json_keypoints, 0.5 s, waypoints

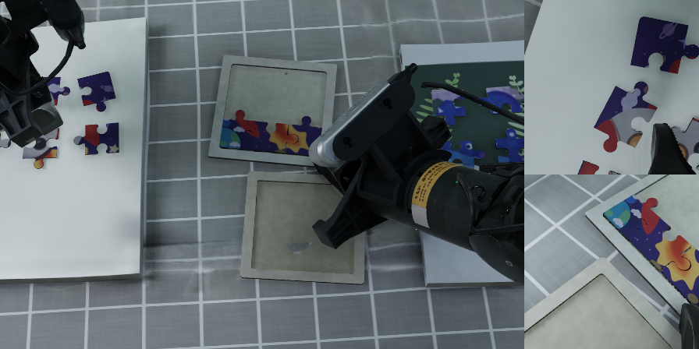R 319 -28 16, 54 55 -64, 71 -70 -1, 0. L 356 224 60, 9 -23 -97, -89 -46 3, 32. Camera -25 19 711, 43 2 -90, 1 -100 -2
{"right": {"points": [254.1, -94.6, 93.0, 311.4, -21.5, 16.4, 325.7, -35.5, 16.3]}, "left": {"points": [345.3, 252.1, 176.2, 332.9, 212.1, 60.7, 379.5, 236.2, 59.3]}}

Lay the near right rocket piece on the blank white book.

{"right": {"points": [254.3, -94.4, 92.8, 311.6, -21.2, 16.2, 325.8, -35.2, 16.1]}, "left": {"points": [368.0, 89.1, 178.5, 375.9, 51.2, 61.6, 399.9, 100.9, 60.2]}}
